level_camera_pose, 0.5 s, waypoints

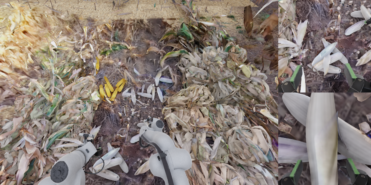R 120 1312 507, -15 97 21, 82 0 57, 91. L -293 865 219, 1 88 47, 100 2 -6, 90. Camera 1547, 0 79 61, 100 0 0
R530828377485597521582500557091 L427716305501588547600502494090

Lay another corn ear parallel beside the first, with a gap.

R530828376486597521582500557091 L427716305501588547600502494091
